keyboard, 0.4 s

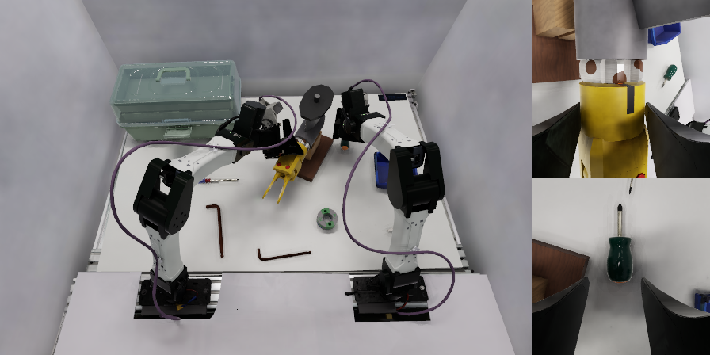R 257 871 668, 12 77 63, 98 0 -18, 52. L 64 791 543, 78 53 33, 62 -71 -33, 62. Camera 946, -2 87 50, 100 2 0

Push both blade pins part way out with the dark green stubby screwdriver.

R> x1 L> a2 f3 w1 k7 l14 x5
